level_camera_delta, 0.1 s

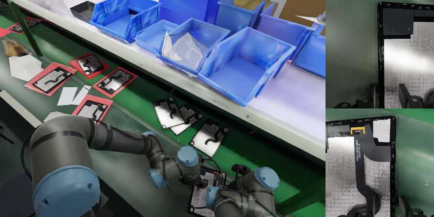R 286 957 238, -23 97 7, 93 24 -29, 36. L 154 956 275, 22 97 -6, 93 -23 -28, 35. Camera 975, 0 78 62, 100 0 0

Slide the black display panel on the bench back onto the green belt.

R500500500500500500485 L500500500500500500484
